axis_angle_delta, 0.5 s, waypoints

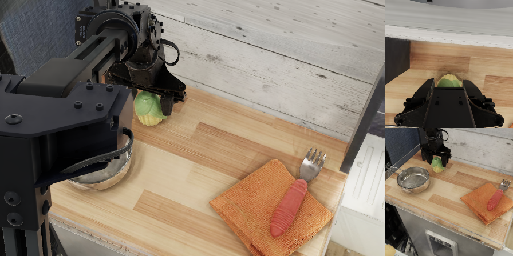R 368 112 33, 13 1 -99, 9 -100 0, 45. Camera 0 -118 600, 51 24 -83, 42 -91 0

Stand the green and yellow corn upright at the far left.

position: -1.0 0.2 3.3; rotation: -0.49 0.63 0.60 0.2; gripper: 4.6
